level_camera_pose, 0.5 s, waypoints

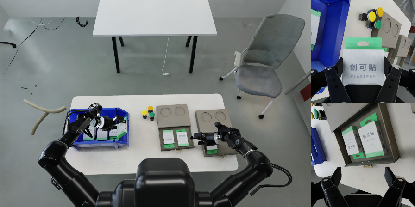R 269 1138 366, -65 74 16, 71 67 -22, 81. L -198 1047 437, 59 77 25, 72 -64 26, 72. Camera 1275, 1 87 49, 100 -1 0
R567784342435574516571567478081 L451762359559577525572436526072

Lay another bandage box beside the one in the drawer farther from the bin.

R534764334408534519523586455081 L492761346588539528523414546067
